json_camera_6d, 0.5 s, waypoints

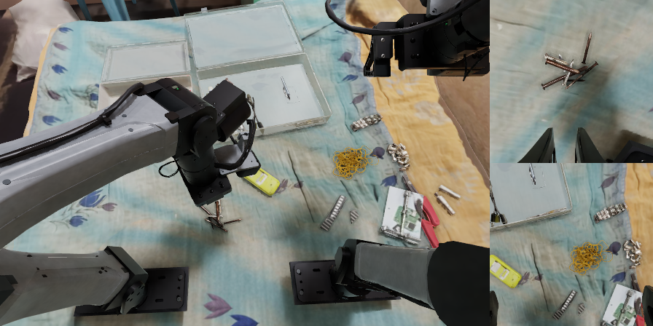R 239 -146 407, -2 1 100, 100 -1 2, 98. L -69 56 524, 3 47 88, 45 78 -43, 17. Camera 629, 2 -48 -88
{"right": {"position": [0.239, -0.146, 0.407], "rotation": [-0.015, -1.000, 0.013, 1.000, -0.015, 0.025], "gripper": 0.098}, "left": {"position": [-0.069, 0.056, 0.524], "rotation": [0.892, -0.411, 0.189, 0.451, 0.780, -0.434], "gripper": 0.017}}

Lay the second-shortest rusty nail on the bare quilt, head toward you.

{"right": {"position": [0.239, -0.146, 0.407], "rotation": [-0.015, -1.000, 0.013, 1.000, -0.015, 0.025], "gripper": 0.098}, "left": {"position": [-0.026, 0.093, 0.569], "rotation": [0.973, -0.193, 0.127, 0.230, 0.859, -0.457], "gripper": 0.017}}
